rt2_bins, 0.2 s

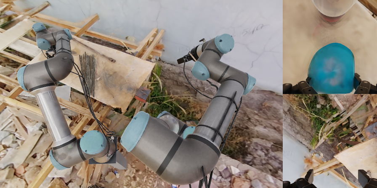R 441 -255 303, 52 25 -82, -42 91 0, 87. L 735 681 35, 0 0 -100, -26 97 0, 76. Camera -178 -2 965, 51 1 -86, -2 -100 -2

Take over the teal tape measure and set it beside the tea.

0 128 128 128 128 128 128 0 128 128 127 128 128 128 150
